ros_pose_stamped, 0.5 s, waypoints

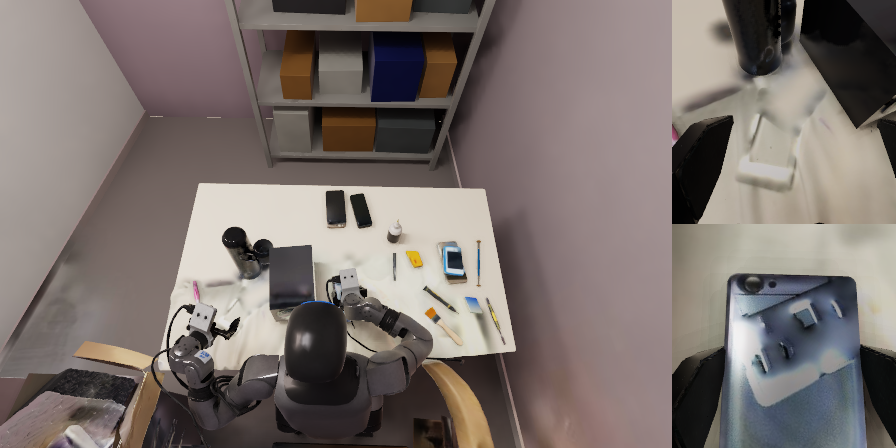R 284 -56 28, 60 12 -79, 19 -98 -1, 70. L 161 276 171, 75 -29 -59, -35 -94 2, 82. Camera -111 -33 1180, 48 1 -88, 2 -100 0
right_pose: {position: {x: 0.2835, y: -0.0558, z: 0.0278}, orientation: {x: -0.943, y: -0.090, z: -0.319, w: 0.034}}
right_gripper: {position: 0.0701}
left_pose: {position: {x: 0.1610, y: 0.2761, z: 0.1710}, orientation: {x: 0.878, y: -0.151, z: 0.445, w: 0.090}}
left_gripper: {position: 0.0818}

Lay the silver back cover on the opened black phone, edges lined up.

right_pose: {position: {x: 0.2924, y: -0.0495, z: 0.0241}, orientation: {x: -0.942, y: -0.093, z: -0.322, w: 0.033}}
right_gripper: {position: 0.0294}
left_pose: {position: {x: 0.1610, y: 0.2762, z: 0.1711}, orientation: {x: 0.878, y: -0.151, z: 0.445, w: 0.090}}
